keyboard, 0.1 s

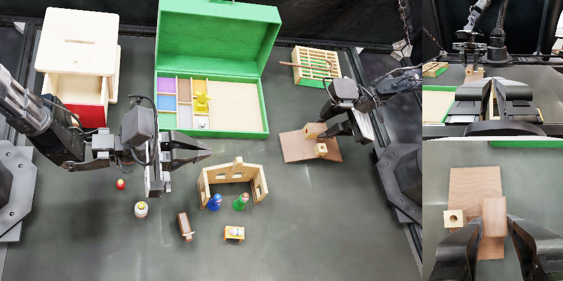R 384 650 421, -46 88 -5, -11 0 99, 28. L 96 546 284, 99 -2 12, 12 0 -99, 0. Camera 700, 17 86 48, 98 -19 0

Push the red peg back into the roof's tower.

R> x11
